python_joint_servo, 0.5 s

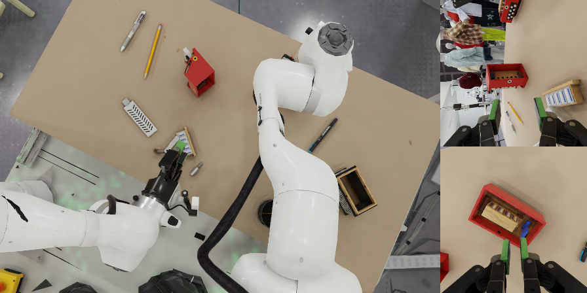R joints 33 25 -18 -91 11 119 26, 654 -187 118, 5 6 -100, -16 -98 -7, 12. L joints -16 -1 -55 -146 93 117 -62, 345 13 108, 94 0 -34, -34 -17 -93, 45. Camera 275 -137 1181, 11 6 -99, 43 -90 0
right.servo_j([0.569, 0.436, -0.310, -1.589, 0.194, 2.070, 0.445])
right.gripper.move(0.012)
left.servo_j([-0.283, -0.019, -0.958, -2.542, 1.625, 2.047, -1.087])
left.gripper.move(0.045)

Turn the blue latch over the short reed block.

right.servo_j([0.636, 0.466, -0.394, -1.575, 0.195, 2.007, 1.017])
right.gripper.move(0.013)
